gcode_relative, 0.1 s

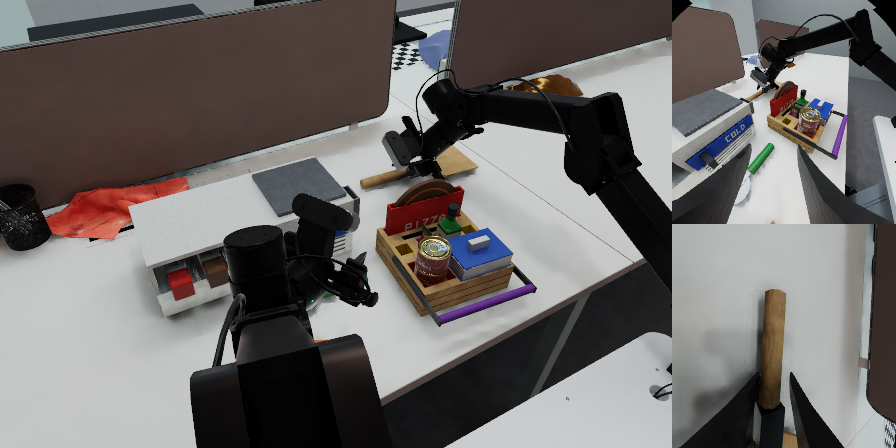R 618 -185 25, 45 41 -79, 86 3 50, 33. L 310 118 169, 49 -83 -26, -86 -51 -1, 49. Camera -113 349 631, 68 -35 -65, -45 -89 0

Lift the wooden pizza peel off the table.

T1 G91 G1 X-0.1 Y-0.1 Z-0.4 A0.0 B0.0 C0.0 S33.6
T2 G91 G1 X0.0 Y0.0 Z0.0 A0.0 B0.0 C0.0 S50.1
